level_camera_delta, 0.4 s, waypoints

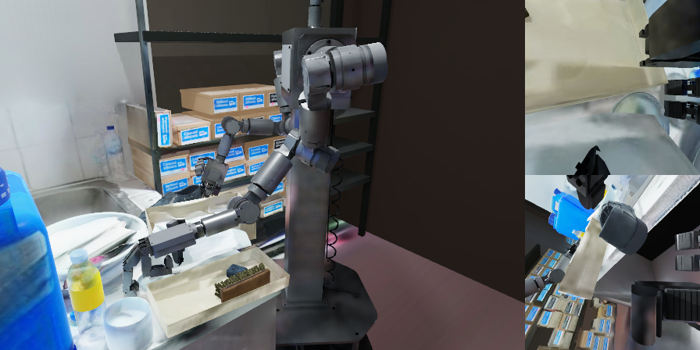R -244 537 1328, -17 0 -99, -14 -99 2, 113, tips -60 -33 151, -97 -161 147, -73 -182 144, -6 -90 64. L -267 561 759, 1 100 5, -64 5 -77, 86, tips -57 65 140, -78 163 130, -54 186 130, -11 105 32. Base. Camera 581, 0 34 94, 100 0 0

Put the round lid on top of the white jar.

R500500500500500500501t500499500i500500500m500500500r500500500 L499501499500500501483t501511494i495509500m506489500r500500500 B500500500
